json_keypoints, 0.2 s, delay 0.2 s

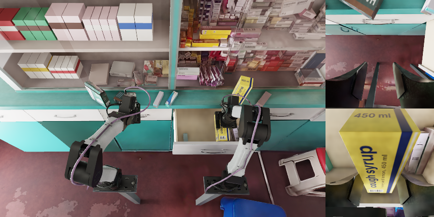R 339 -321 154, 27 1 -96, 2 -100 -1, 64. L 321 212 297, 63 4 -77, 2 -100 -3, 54. Camera -165 26 1185, 53 2 -85, 2 -100 -1
{"right": {"points": [306.3, -322.1, 269.0, 338.1, -278.8, 153.8, 340.0, -362.6, 153.4]}, "left": {"points": [245.1, 207.5, 390.3, 321.9, 175.3, 296.2, 320.0, 249.7, 298.7]}}

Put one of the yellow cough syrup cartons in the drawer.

{"right": {"points": [315.7, -324.8, 267.1, 348.0, -284.0, 152.3, 349.8, -361.0, 151.3]}, "left": {"points": [254.0, 206.1, 395.8, 338.6, 171.7, 309.5, 336.6, 246.3, 310.1]}}
